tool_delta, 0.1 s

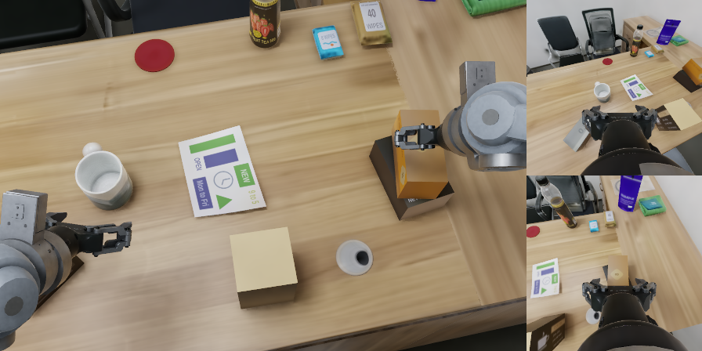R 288 831 437, 1 92 38, 100 0 -1, 102. L -253 777 278, 8 82 56, 99 0 -15, 102. Camera 1013, 0 91 41, 100 0 0

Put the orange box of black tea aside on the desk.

R498501506500500500494 L501501500500500500501
